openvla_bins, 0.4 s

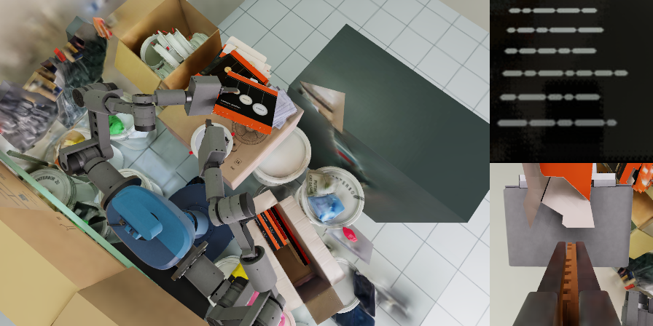R -111 -120 802, -14 -85 51, -35 53 77, 0. L -46 -231 902, 85 -16 50, 34 -55 -76, 41. Camera 1113, 1 -22 -98

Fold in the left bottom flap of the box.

122 110 136 128 128 128 0 128 128 128 128 128 128 104
